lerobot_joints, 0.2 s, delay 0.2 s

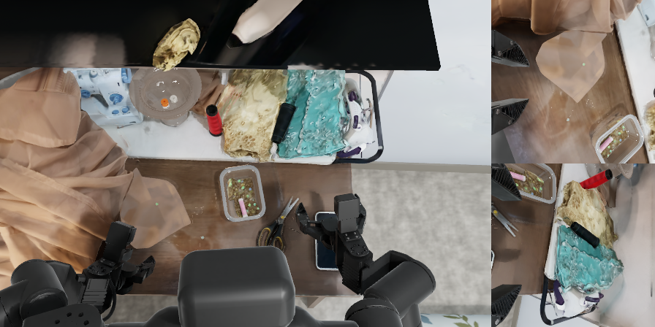R joints 26 -21 -16 -160 -58 72 -28, 363 -203 174, 79 17 -59, 19 -98 -4, 108. L joints -70 109 -99 -164 100 33 46, 219 241 144, 46 -13 -88, -32 -95 -3, 48. Camera -8 -29 1223, 40 2 -91, 1 -100 -1
{"right_j1.pos": 26.1, "right_j2.pos": -20.8, "right_j3.pos": -16.1, "right_j4.pos": -160.1, "right_j5.pos": -57.5, "right_j6.pos": 72.4, "right_j7.pos": -27.7, "right_grip.pos": 100, "left_j1.pos": -69.6, "left_j2.pos": 109.4, "left_j3.pos": -99.0, "left_j4.pos": -163.5, "left_j5.pos": 99.7, "left_j6.pos": 32.9, "left_j7.pos": 45.9, "left_grip.pos": 44}

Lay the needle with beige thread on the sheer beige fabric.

{"right_j1.pos": 26.1, "right_j2.pos": -20.8, "right_j3.pos": -16.1, "right_j4.pos": -160.1, "right_j5.pos": -57.5, "right_j6.pos": 72.4, "right_j7.pos": -27.7, "right_grip.pos": 100, "left_j1.pos": -46.8, "left_j2.pos": 121.2, "left_j3.pos": -96.5, "left_j4.pos": -167.7, "left_j5.pos": 80.3, "left_j6.pos": 16.0, "left_j7.pos": 35.9, "left_grip.pos": 45}
